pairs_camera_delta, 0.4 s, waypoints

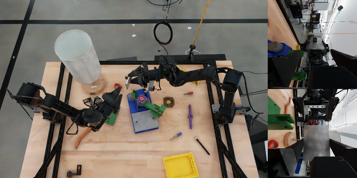R -18 -53 919, -98 17 -5, -2 -39 -92, 68. L -66 18 889, 56 -76 33, -1 -41 -91, 79. Camera 1049, -1 -40 -92

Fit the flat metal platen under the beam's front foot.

R: position x=+0 y=+1 z=-1 rotation rx=+0.0 ry=-0.1 rz=-0.1 grip=-41 | L: position x=+25 y=-32 z=+14 rotation rx=+0.8 ry=-0.1 rz=+0.1 grip=+1
